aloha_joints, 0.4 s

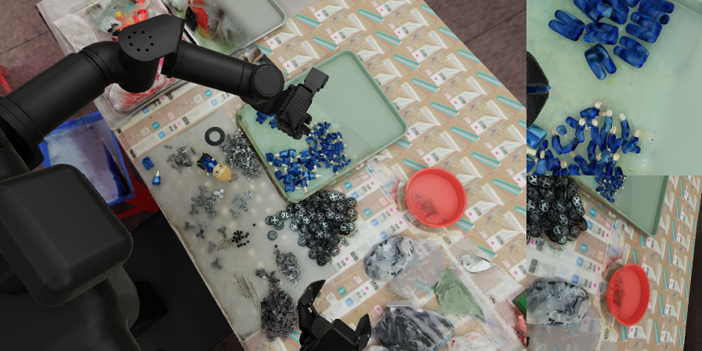R joints 25 -13 -30 -154 -3 72 41, 372 -331 223, 77 21 -60, 27 -96 0, 108. L joints 103 164 81 -58 156 19 65, 551 79 70, 13 5 -99, 38 -93 1, 8. Camera 245 -191 1117, 15 20 -97, 81 -59 0
[1.797, 2.861, 1.406, -1.016, 2.728, 0.332, 1.135, 0.07, 0.440, -0.224, -0.530, -2.696, -0.055, 1.258, 0.717, 1.00]

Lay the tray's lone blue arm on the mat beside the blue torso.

[1.820, 2.593, 1.438, -1.564, 2.725, 0.030, 1.257, 0.00, 0.440, -0.224, -0.530, -2.696, -0.055, 1.258, 0.717, 1.00]
